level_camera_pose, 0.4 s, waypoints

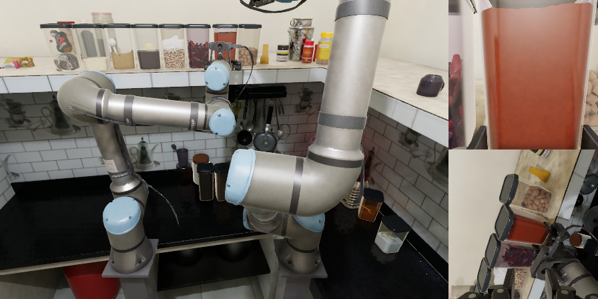R 71 -46 797, -17 46 87, 37 85 -38, 34. L 3 171 1090, 10 -1 100, 100 0 -10, 87. Camera 1058, 0 47 88, 100 0 0
R518489449483546587537585462034 L501543522510499600600500490087

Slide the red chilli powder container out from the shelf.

R518489449483547587537585462033 L501543518522497597597500477073
